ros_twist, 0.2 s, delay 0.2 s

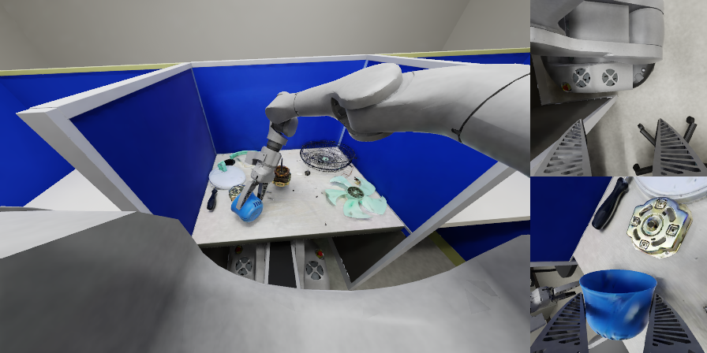R 144 130 65, -44 38 -82, 65 -50 -57, 114. L -179 279 -78, 16 0 -99, -99 0 -16, 119. Base. Head 4 42. Camera -240 28 557, 75 7 -66, 6 -100 -3

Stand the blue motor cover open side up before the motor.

right_twist: {linear: {x: -0.005, y: -0.002, z: -0.001}, angular: {x: 0.01, y: 0.01, z: 0.01}}
right_gripper: {position: 0.109}
left_twist: {linear: {x: 0.000, y: 0.000, z: 0.000}, angular: {x: 0.00, y: 0.00, z: 0.00}}
left_gripper: {position: 0.119}
cmd_vel: {linear: {x: 0.002, y: 0.000}, angular: {z: 0.00}}
head: {pan: 0.00, tilt: 0.00}
